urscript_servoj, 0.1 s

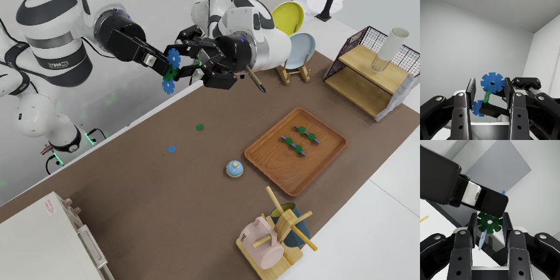R joints 53 -29 -22 -117 -107 148 47, 562 -200 637, 100 6 6, 0 -67 74, 32. L joints -44 24 1 -65 -121 125 90, 569 -184 653, 4 -91 41, -95 9 28, 43. Camera 877 -376 957, -42 36 -83, 65 76 -1
servoj([0.9233, -0.5062, -0.3755, -2.0343, -1.8658, 2.5756, 0.8271]) # right
rq_move(161) # right
servoj([-0.7671, 0.4214, 0.0210, -1.1408, -2.1137, 2.1780, 1.5646]) # left
rq_move(131) # left

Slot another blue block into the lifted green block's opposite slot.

servoj([0.9232, -0.5059, -0.3821, -2.0348, -1.8626, 2.5760, 0.8244]) # right
rq_move(255) # right
servoj([-0.7689, 0.4366, 0.0207, -1.1156, -2.1087, 2.1784, 1.5570]) # left
rq_move(133) # left
